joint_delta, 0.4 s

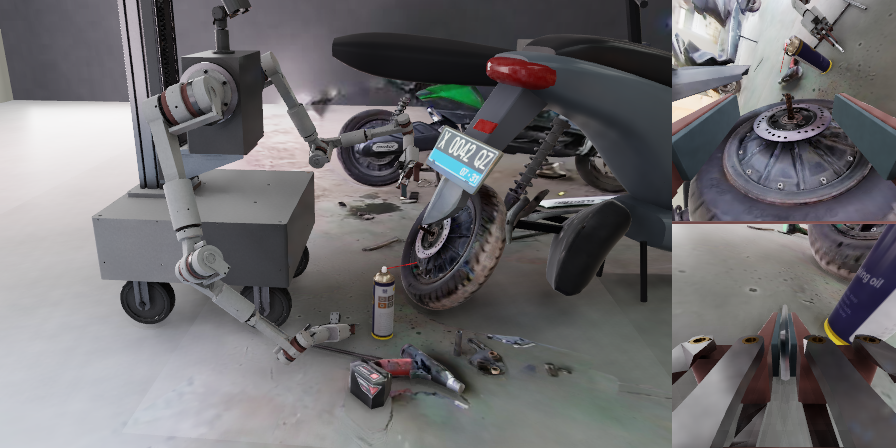R joints 111 -65 -142 -43 142 51 -144, 396 -173 26, 31 87 -38, 94 -23 23, 6. L joints -115 -74 98 -82 -82 90 136, 571 215 362, 3 -90 -43, -47 37 -80, 78. Camera 514 -1775 953, -9 93 -34, 99 10 0

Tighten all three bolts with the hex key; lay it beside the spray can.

R499498502503503501491539 L500500500500500500500501
